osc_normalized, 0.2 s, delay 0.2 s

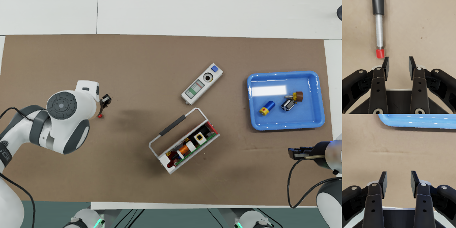R 388 -439 221, 0 0 -100, 10 -100 0, 38. L 551 294 81, 12 9 -99, 64 -77 1, 36. Camera 440 -9 867, 11 1 -99, 1 -100 0

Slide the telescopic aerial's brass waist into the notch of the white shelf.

[0.000, 0.000, 0.000, 0.000, 0.000, 0.000, 0.12, 0.023, 0.075, -0.018, 0.023, -0.028, -0.006, 0.17]
